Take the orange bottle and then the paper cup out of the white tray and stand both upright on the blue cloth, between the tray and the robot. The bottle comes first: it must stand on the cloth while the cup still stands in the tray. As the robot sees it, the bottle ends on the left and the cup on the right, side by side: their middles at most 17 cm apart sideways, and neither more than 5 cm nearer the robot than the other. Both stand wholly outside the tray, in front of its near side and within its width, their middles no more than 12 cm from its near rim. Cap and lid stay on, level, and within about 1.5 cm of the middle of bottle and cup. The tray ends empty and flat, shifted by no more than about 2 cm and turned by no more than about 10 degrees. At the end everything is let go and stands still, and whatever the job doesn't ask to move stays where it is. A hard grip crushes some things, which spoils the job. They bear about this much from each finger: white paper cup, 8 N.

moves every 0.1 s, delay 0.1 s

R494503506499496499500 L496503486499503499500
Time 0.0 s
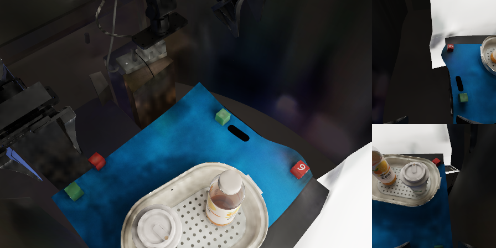C557 R445617303550570449428500430074 L535613388551567447427501432073

R489506513499492498500 L491505471497505499500
R487508515499491498500 L490507468497506499500
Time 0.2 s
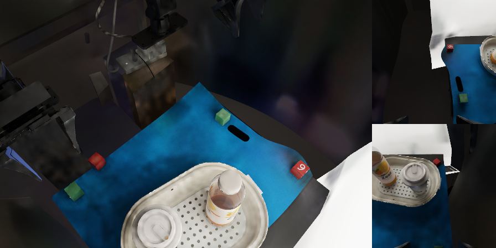C557 R445616304551569448429500429074 L535613387551566445426501433073

R484515519500488499500 L490512462497506500500
R485521520501486500500 L492517461498505500500
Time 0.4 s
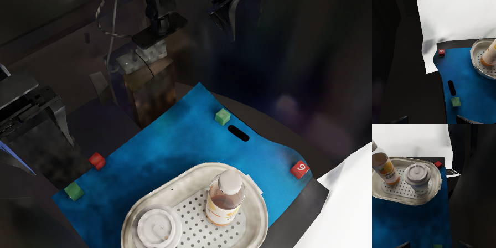C557 R442615306555566448432500427074 L532612381549563440422501437073

R483525523502484500500 L490519456498506500500
R489521519502487500500 L493518467499504500500
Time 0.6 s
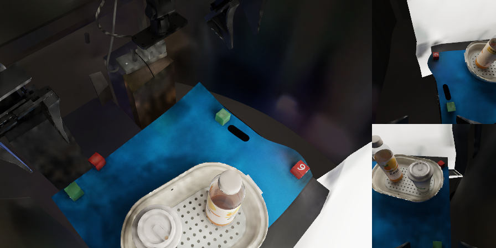C557 R439616308558565451435500424074 L531613375547562437420500440073

R490519520502486499500 L493517467498503500500
R489520522501484499500 L493517465498503499500
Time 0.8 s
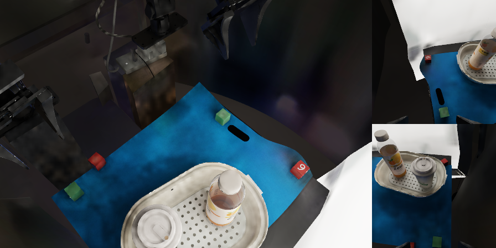C557 R437617310562563453439500420074 L529614369545560434417499444073

R484523525502483499500 L490520458498505499500
R488520521502486500500 L492520467499504500500
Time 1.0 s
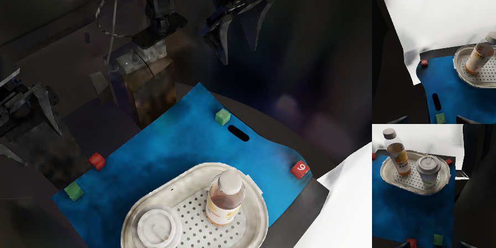C557 R435618312565562456444500417074 L528614364543558431416499446073

R489521524503485500500 L493518467499503500500
R487525528504483501500 L493514464497504499500
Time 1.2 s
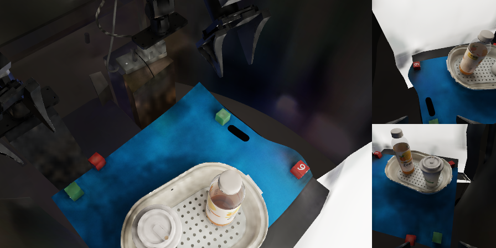C557 R433618313568559457447499415074 L527617359541558430414499449073

R482530532505483501500 L489516456497505499500
R486527529506485501500 L491514465498504499500
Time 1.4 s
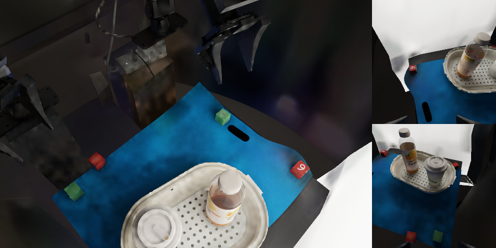C557 R430619315572557460454497412074 L525618353539556427412499452073

R494523524507488502500 L492511464497504499500
R499520518508492502500 L492509462496505499500
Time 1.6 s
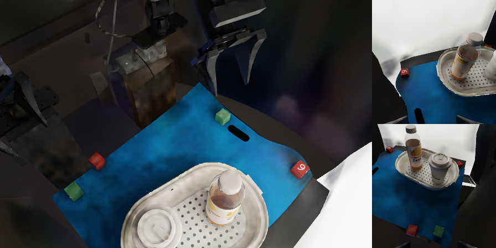C557 R428620318574557464458496409074 L523621348537556425411499455073

R500520515508495502500 L490510454495506498500
R499519513508497502500 L490512463497505499500
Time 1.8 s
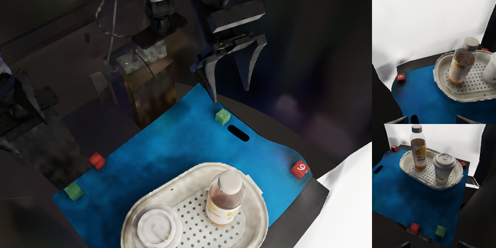C557 R428620319575556466461496408074 L523620342536553423410499457073

R498519512508497502500 L489514464497506499500
R498517510507498502500 L489513461497507499500
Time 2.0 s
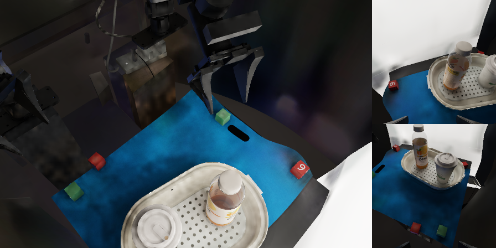C557 R428621320576557468463498407074 L521622337534551421408499460073

R499511506505499501500 L488513456496508498500
R499506502503500501500 L487513463498507499500
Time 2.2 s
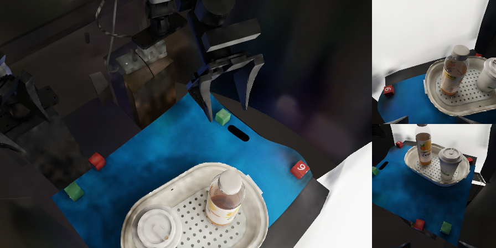C557 R428624322576559471464500407074 L521622331533549419408499461073

R499503500 L487514469499507499500
R500502498 L489513473499507499500
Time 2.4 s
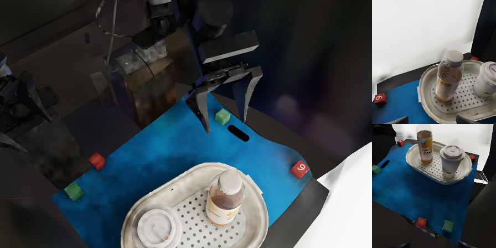C557 R427624322575560472464502407074 L519623326531547417407498464073

R500501498 L490513474499507498500
L490515477500506498500
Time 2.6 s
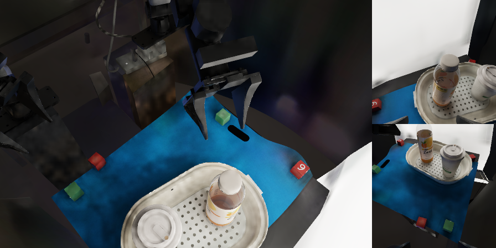C557 R427625322575560473464502407074 L519623323530546416406498466073

L490516481501506499500
L491515483501505499500
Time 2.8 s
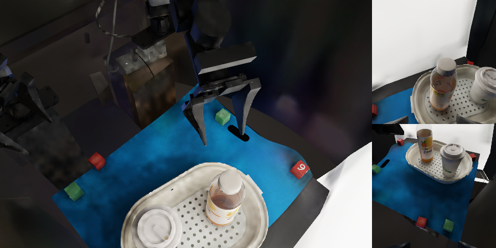C557 R427625322575560473464502407074 L518623319528544415405499468073

L492515485501505499500
L492515486501505499500
